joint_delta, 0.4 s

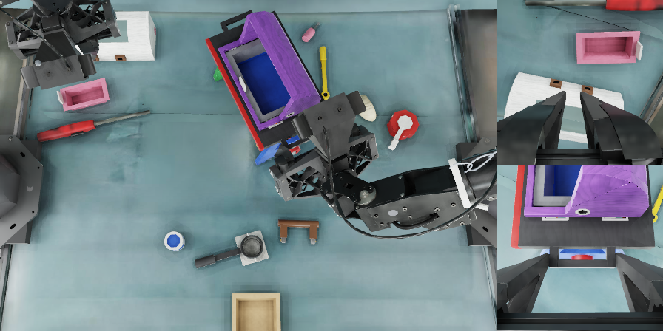R joints 12 4 29 -53 58 105, 60 -83 132, 63 31 -71, 44 -90 0, 60. L joints 45 -12 33 0 68 120, 201 271 143, 1 1 -100, -27 96 1, 12. Camera -155 2 783, 26 0 -97, 1 -100 0

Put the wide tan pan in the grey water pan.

R534579395532574523459 L500500500500500500501
